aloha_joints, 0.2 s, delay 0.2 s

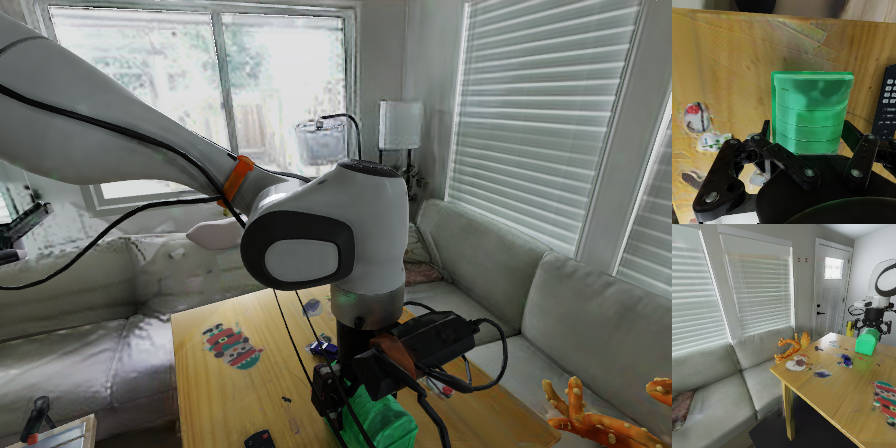R joints -8 4 -14 -121 2 124 -113, 514 -206 62, 0 -1 -100, -100 0 0, 88. Camera 315 -482 480, 46 81 -37, 86 -50 -2
[-0.135, 0.062, -0.248, -2.109, 0.029, 2.169, -1.965, 1.00]

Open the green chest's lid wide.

[-0.130, 0.051, -0.252, -2.117, 0.036, 2.169, -1.967, 1.00]
